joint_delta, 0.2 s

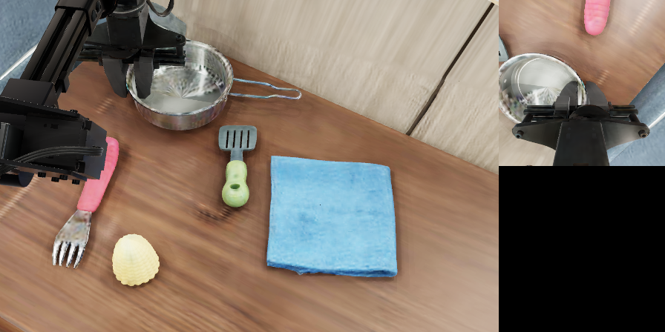R joints 22 58 -53 1 85 -6, 448 186 24, -1 1 -100, -45 89 1, 9. Camera 35 -181 579, 54 31 -78, 50 -86 0

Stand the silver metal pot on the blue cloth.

R498471509500516473491
